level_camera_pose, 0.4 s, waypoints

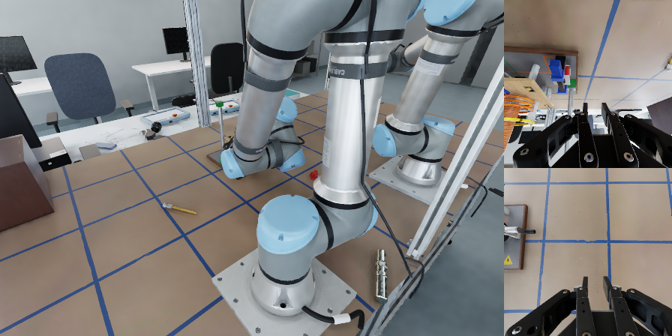R 411 422 1193, -17 97 20, 76 0 65, 29. L -88 430 795, -55 67 50, -69 -3 -72, 28. Camera 579, -1 54 84, 100 1 0
R603605548483597520576500565029 L478608449445567550431497428028

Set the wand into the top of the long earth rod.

R603606548483597519576500565028 L478608445445569548432497426028
